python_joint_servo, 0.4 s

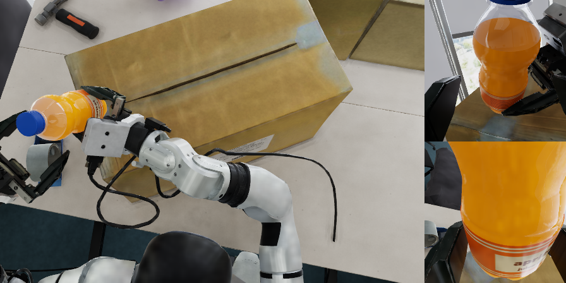R joints -109 -4 36 12 50 49 6, 250 238 351, 28 95 -16, 84 -17 52, 64. L joints 33 67 99 -19 -91 39 -42, 186 264 387, 83 -52 22, -49 -85 -18, 81. Camera 78 -15 919, 28 6 -96, 22 -98 0
right.servo_j([-1.899, -0.067, 0.632, 0.211, 0.875, 0.850, 0.108])
right.gripper.move(0.064)
left.servo_j([0.579, 1.177, 1.721, -0.326, -1.588, 0.685, -0.738])
left.gripper.move(0.081)

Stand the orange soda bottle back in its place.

right.servo_j([-1.757, -0.310, 0.507, -0.141, 1.008, 1.008, 0.108])
right.gripper.move(0.023)
left.servo_j([0.608, 1.137, 1.777, -0.302, -1.551, 0.724, -0.823])
left.gripper.move(0.082)
